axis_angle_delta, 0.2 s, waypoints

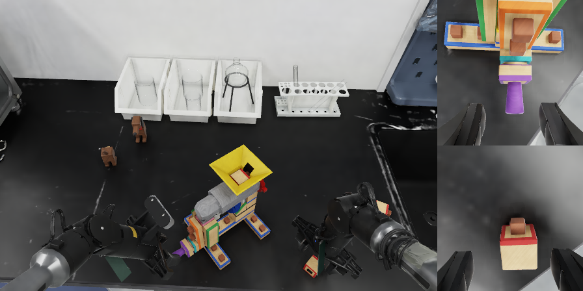R 281 -185 55, 1 4 -100, -68 -74 -3, 55. L 269 149 88, 26 -47 -84, -77 -63 12, 40. Camera -1 24 766, 65 3 -76, 5 -100 0

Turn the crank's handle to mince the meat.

right position: 1.4 -1.0 3.7; rotation: 0.33 -0.74 0.58 7.0; gripper: 5.5
left position: -1.2 -0.3 -1.3; rotation: -0.12 0.96 -0.25 4.1; gripper: 4.0
